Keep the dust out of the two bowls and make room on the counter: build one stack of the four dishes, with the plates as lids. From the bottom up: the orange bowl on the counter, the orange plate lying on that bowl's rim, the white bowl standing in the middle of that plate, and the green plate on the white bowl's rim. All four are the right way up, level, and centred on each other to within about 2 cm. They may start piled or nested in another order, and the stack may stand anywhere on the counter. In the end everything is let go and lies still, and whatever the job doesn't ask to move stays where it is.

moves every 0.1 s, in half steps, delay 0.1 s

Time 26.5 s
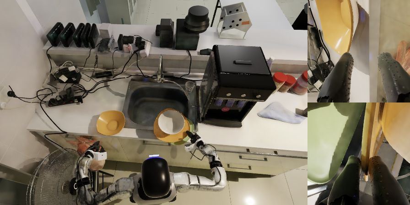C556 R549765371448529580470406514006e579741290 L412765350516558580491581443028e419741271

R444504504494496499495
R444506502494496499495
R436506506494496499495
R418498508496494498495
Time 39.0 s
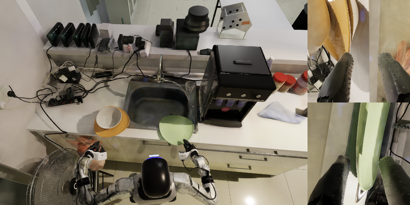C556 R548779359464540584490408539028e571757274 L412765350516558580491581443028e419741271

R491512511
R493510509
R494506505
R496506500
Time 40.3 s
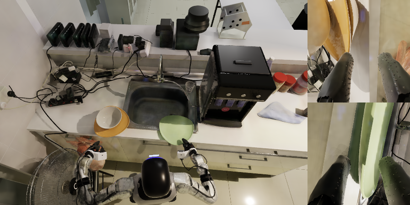C556 R547781361463541584489409540021e571758276 L412765350516558580491581443028e419741271

R500498500500500500486
hold
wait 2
R496472500508500499496
R492448501514498499496
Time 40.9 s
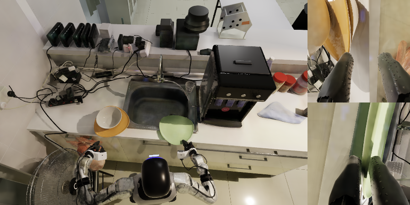C556 R547781360464542583488409541005e571758277 L412765350516558580491581443028e419741271

R457428512516486498496
R424420524516474500496
R410434525508470501496
R415456519502470502496
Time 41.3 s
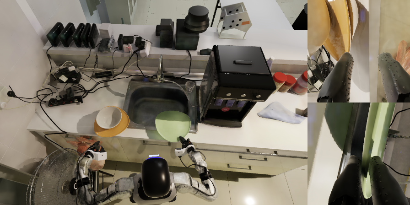C556 R539770363457535583484406531005e572758281 L412765350516558580491581443028e419741271

R423468518498474500496
R449480511498482500496
R449478511496482500496
R443472516498480500496
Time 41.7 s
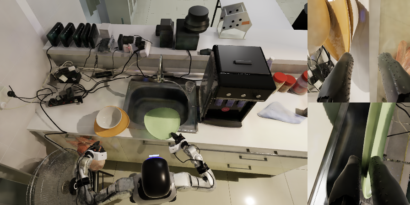C556 R526764366444537574478407529005e572758293 L412765350516558580491581443028e419741271

R430460523500474502496
R453480515498482502496
R453482515496484500496
R443474518498480500496
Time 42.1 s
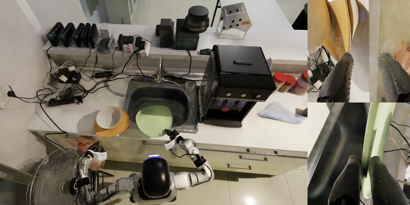C556 R515759369435537566474407526005e570757304 L412765350516558580491581443028e419741271

R430460523500476502496
R451478517498484500496
R451482517498484500496
R448474519500482500496
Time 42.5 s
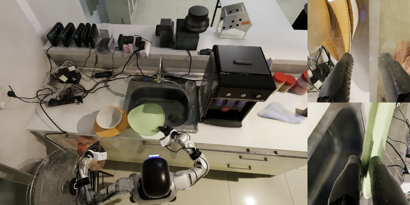C556 R505753373427537558471407524005e566756315 L412765350516558580491581443028e419741271

R442466522502480502496
R451474517500484500496
R471486511500490500496
R477484510500492502496
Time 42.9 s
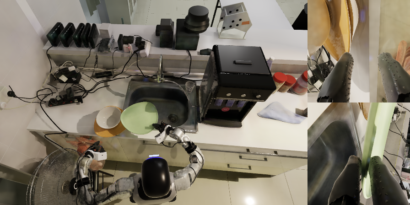C556 R496750375422537550469407520005e561754322 L412765350516558580491581443028e419741271

R477480510502492502496
R473474511504492504496
R477476510504494504496
R481478510504494504496
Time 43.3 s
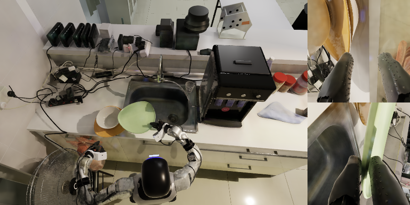C556 R493749376420537547469407520005e558753325 L412765350516558580491581443028e419741271

R483478508504494502496
R483478508504494502496
R481476508504494504496
R484478506504496504496
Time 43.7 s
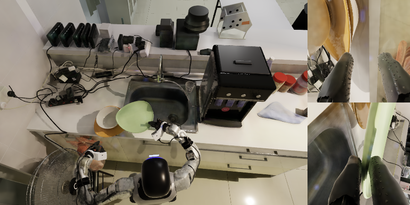C556 R490748378419538544468407519005e556752327 L412765350516558580491581443028e419741271

R490480505
R494480503
R494480503
R494478503504498504496
R494480503504498504496
